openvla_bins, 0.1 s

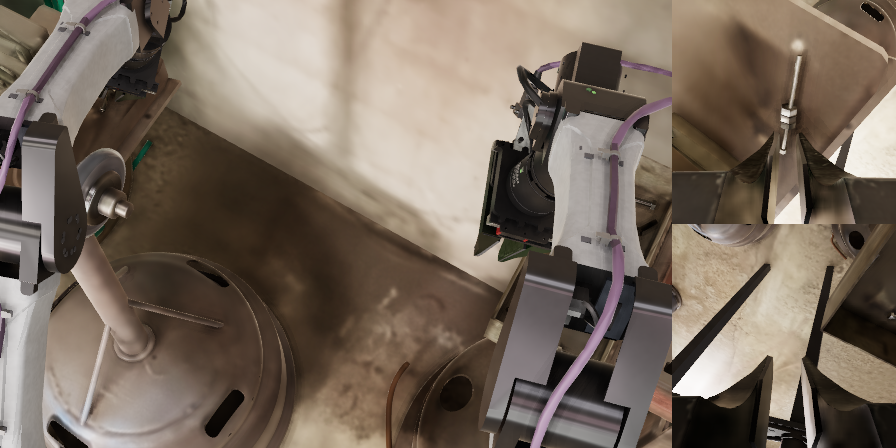R 167 22 909, -22 27 94, 96 25 15, 23. L -275 -167 1042, -37 2 93, 91 22 36, 14. Camera 1907, 0 -45 -89

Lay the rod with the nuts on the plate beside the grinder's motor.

128 128 128 128 128 128 65 133 124 119 133 130 129 40
